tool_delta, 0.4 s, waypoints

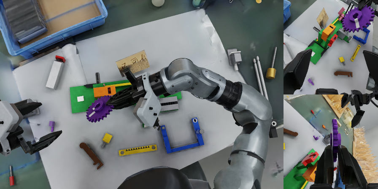R -68 588 84, -88 34 -32, -46 -71 53, 7. L -210 580 46, 70 57 44, 64 -21 -74, 81. Camera 824, 0 98 18, 100 0 0

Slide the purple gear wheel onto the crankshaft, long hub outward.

R494510462474510532493 L513479503522500532501
